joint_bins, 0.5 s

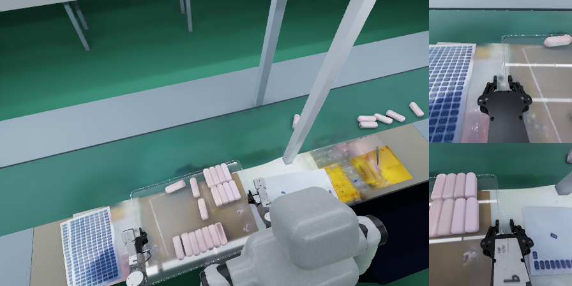R joints -12 17 -50 -123 36 33 -71, 337 -72 21, 78 -9 -62, -6 -100 7, 30. L joints 45 23 -37 -107 -29 16 -25, 313 483 19, 87 3 -49, 4 -100 0, 31. Camera -51 243 1168, 52 -16 -84, -29 -96 0

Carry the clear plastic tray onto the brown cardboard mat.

122 131 147 93 130 156 130 255 136 123 102 126 112 109 106 254
